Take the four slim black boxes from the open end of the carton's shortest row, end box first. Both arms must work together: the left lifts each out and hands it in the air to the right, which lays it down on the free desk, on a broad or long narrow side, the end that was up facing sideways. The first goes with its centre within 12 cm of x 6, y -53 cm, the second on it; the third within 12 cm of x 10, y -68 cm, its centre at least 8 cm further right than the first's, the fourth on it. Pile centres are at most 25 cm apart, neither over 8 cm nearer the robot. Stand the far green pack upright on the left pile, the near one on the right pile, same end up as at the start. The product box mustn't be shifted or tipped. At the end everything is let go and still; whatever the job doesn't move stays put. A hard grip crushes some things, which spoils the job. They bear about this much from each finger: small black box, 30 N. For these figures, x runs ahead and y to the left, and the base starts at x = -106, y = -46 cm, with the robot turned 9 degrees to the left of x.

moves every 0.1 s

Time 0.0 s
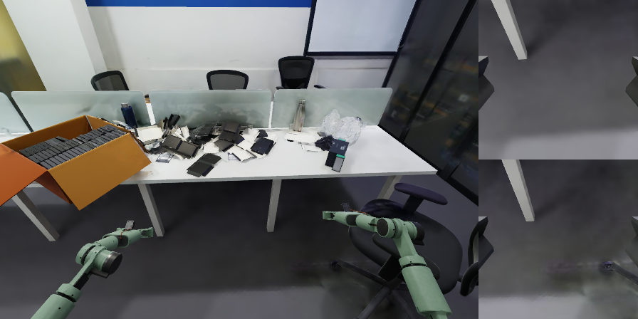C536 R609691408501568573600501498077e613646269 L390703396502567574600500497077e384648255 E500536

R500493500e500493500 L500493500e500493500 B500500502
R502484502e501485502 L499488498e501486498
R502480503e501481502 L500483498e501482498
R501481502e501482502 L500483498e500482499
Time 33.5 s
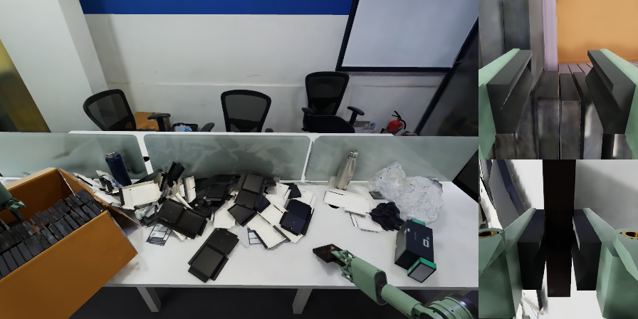C535 R592693360480558579514582444014e645632224 L296654370485598511557500582035e312589287 E500536

Re495502499
Re495501498
hold
hold
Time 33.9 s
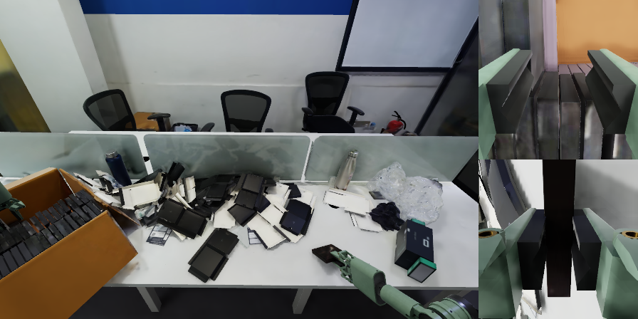C535 R591693360480558579514582444014e644633224 L296654370485598511557500582035e313589287 E500536

R500504499500500500514 L499500501
R500509498500500500507 L498499502
R501511497500500500515 L495499503
R500512497500500500509 L492500505
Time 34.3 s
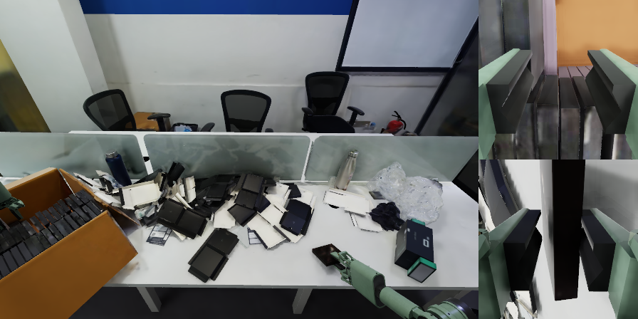C535 R592696359480558579514582444026e644632223 L294654371485598511557500582035e313589288 E500536

R502509492499500500512 L491500507
R503505488499500500507 L491500507
R504502485 L491499506
R505500483 L491499506
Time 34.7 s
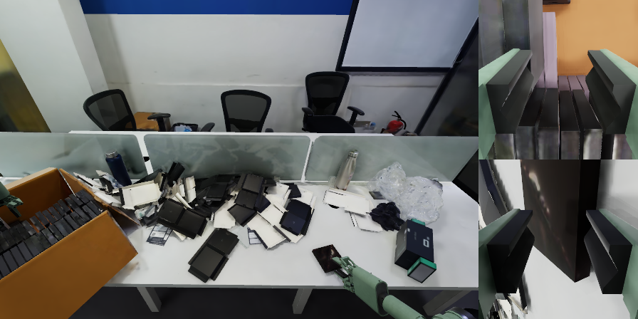C535 R593699354480558579514581443033e644631219 L291654374485598511557500582035e313587291 E500536

R505489483 L490493505
R505480484 L488487504
R504475487500500500507 L476490505
R503474488500500500507e501490483 L465496508
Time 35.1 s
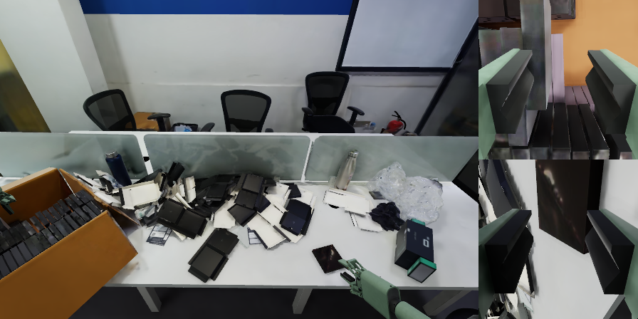C535 R594690348480558579514582444036e646627213 L282652375486598510557500582035e314584294 E500536

R502484493500500500505e498495489 L466498508
R501496497 L471498507
L485498505
L497498502
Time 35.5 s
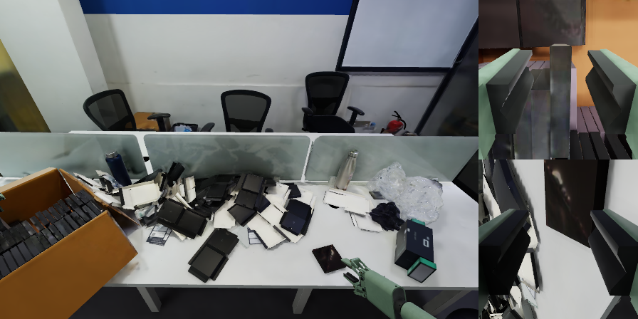C535 R594687347479558579514582444039e646625210 L273652377485598510557500582035e315581299 E500536

hold
hold
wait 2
L499508500500500499495
L498517501500501499495
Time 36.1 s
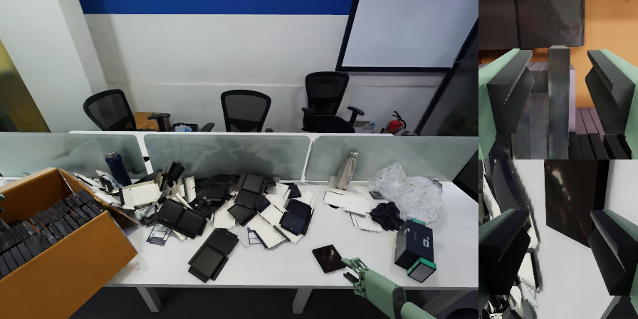C535 R594687347479558579514582444039e646625210 L272653378486598511557499582032e315581300 E500536

L499519501500500500486
L500519500500500500490
L500511499500500500488
L500504499
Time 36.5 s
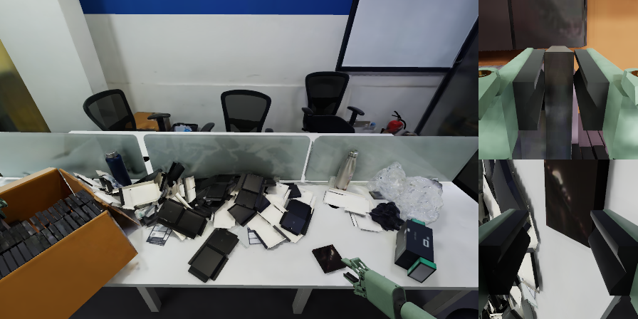C535 R594687347479558579514582444039e646625210 L272660378486598510557499582016e316584300 E500536

L500501500500500500492
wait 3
L500501500500500500506
hold
hold
R495496502 L500489501
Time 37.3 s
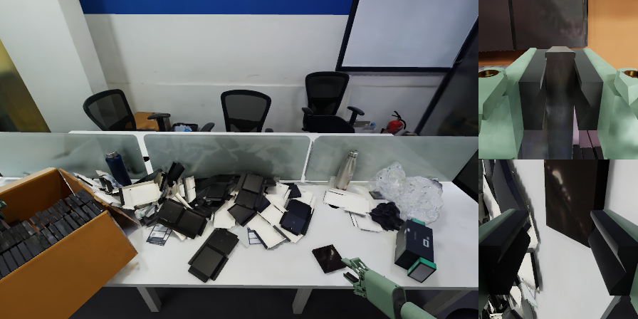C535 R594687347480558579514581443039e646626211 L272660378486598510557500582014e316583300 E500536

R489492504501499500500 L500479501
R482487505501498500500 L500464501
R478483506501498500500 L500451500
R474481508501497501500 L501441501
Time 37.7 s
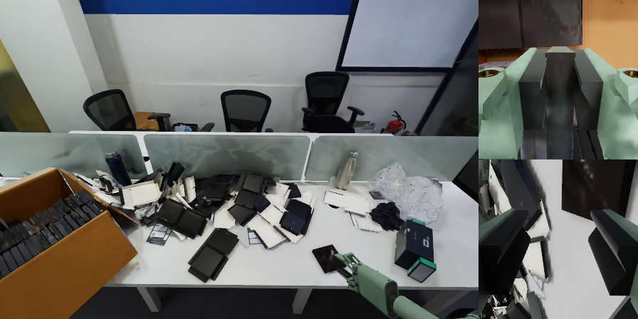C535 R587682349478557579515582445039e642629213 L272643378486598510557500582014e315577301 E500536

R470479509501496501500 L503434502
R469478509502497501500e478514510 L524446503503500495500
R468477509502497501500e473516509 L544458504506499491500
R469477509501497501500 L558479504507499488500
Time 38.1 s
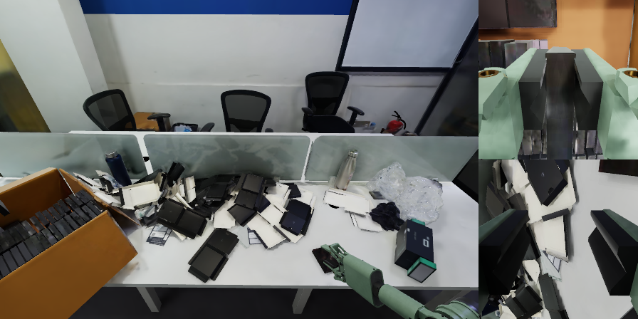C535 R573673353473555579517583447039e634635218 L286623380495599516556489582014e313572301 E500536

R469477509501497501500 L565493504508500486500e500526488
R468477509501497501500 L567500502508500486500e504533489
R469477509501496501500 L567501502508500487500
R470478509502496501500 L566500503508500487500
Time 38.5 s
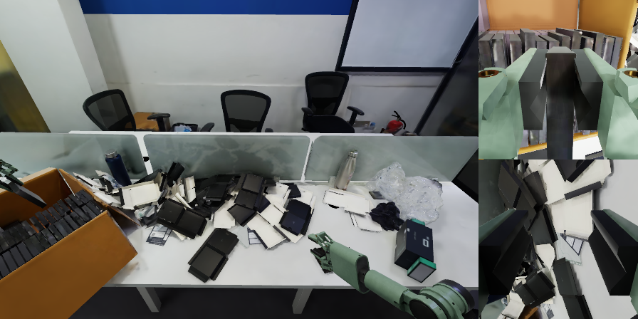C535 R561663357468554578519584449039e625640226 L314621381514595528550468580014e315585296 E500536

R469477510502497500500e467512517 L567500503508500486500
R469477509501497500500e462512517 L566500503508500486500
R467477509501497502500 L568500503508500486500
R469477509501497501500 L568501503508500487500
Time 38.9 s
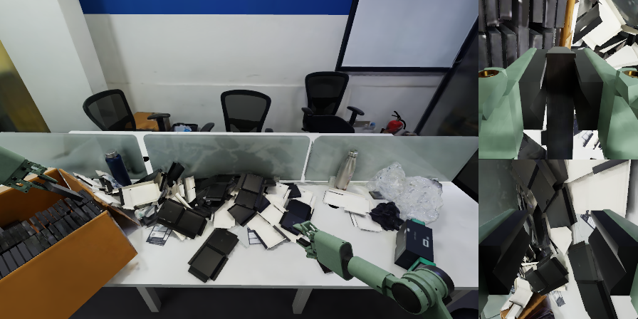C535 R548654360464552577521585452039e613645234 L343621383533586539541449576014e321600294 E500536

R469477509501497501505 L568502503508500487500
R468476510502496501505 L568503503507499487500e533542497
R469477509502496501500 L566504503507499487500e537541497
R469477509501497501500e469502524 L567506504508500487500
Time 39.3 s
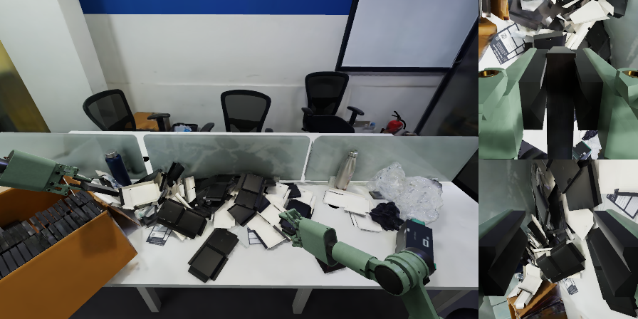C535 R534645364459550576522586455042e602647245 L373622384548573549529434569014e335617292 E500536

R469477509501497500500e469501525 L567507504507500487500
R468476509501497501500 L568509503507499488500
R468476509502496501500 L568510503507499488500
R468477509502496501500 L567512503507499488500
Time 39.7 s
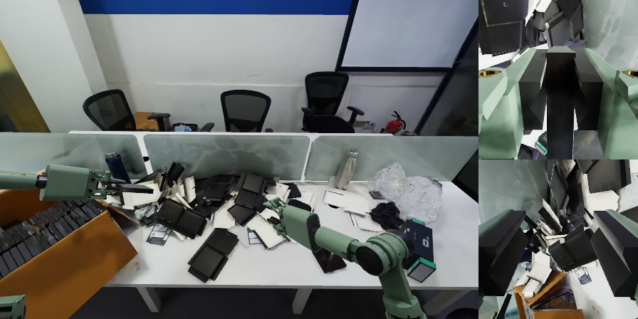C535 R521635368455549575524587458042e591647257 L401625386560557557515423562014e354633285 E500536

R469477509501497501500e484495535 L567513504507499488500
R469477508501497500500e488494538 L567514503506500489500
R472478508502497500500 L565514503506500489500
R476486507 L565513503506499489500
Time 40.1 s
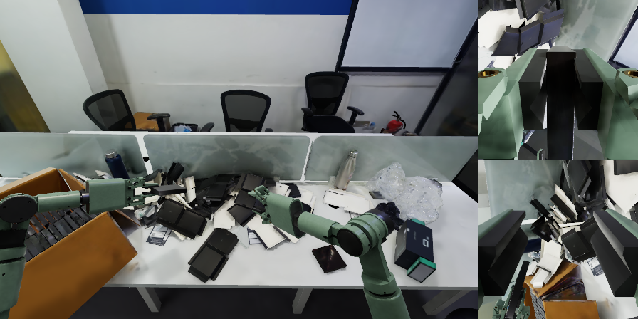C535 R509627372452547574525588460042e585645269 L429630387567540562501415553014e378644275 E500536

R477492504501498500500e496495521 L565514502506499489500
R478498502e502496520 L567514503506499488500e542507467
R482502502 L565514503505499488500e531503469
R483504501 L565515502506499489500
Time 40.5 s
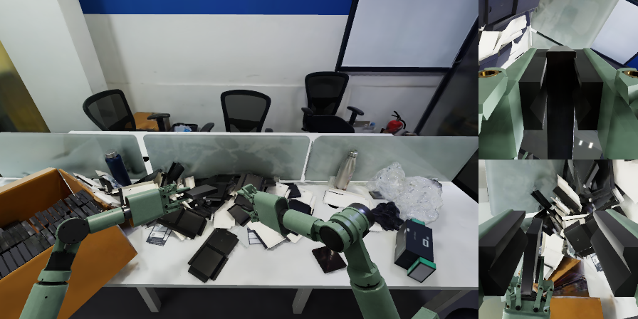C535 R500627372451547573526588461042e583643275 L457636389571522567486412544014e396647262 E500536

R484503500e500497510 L566515502506500489500
R491502500e508498515 L554511502505500490500e513499488
R498500501 L539507502503499492500e497499495
L520505500502500497500
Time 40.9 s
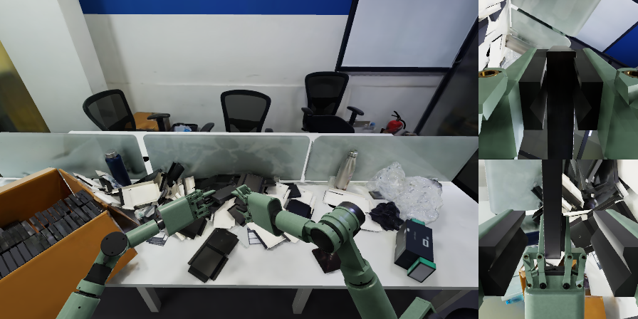C535 R497628372451547573526588461042e584643278 L477641390573509568475411539014e403647257 E500536

Re503499504 L505502500
Re503499504
hold
hold
hold
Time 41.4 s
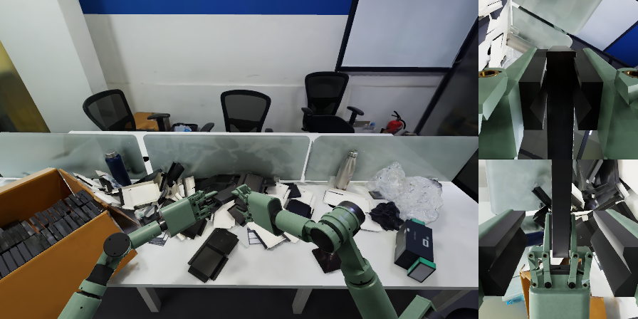C535 R497628373451547573526588461042e584643279 L478641389573508567475411539014e403647257 E500536

R494506508500500501491
R489513517500500501491
R488513518500500500481
R488510517500500500489e503494519
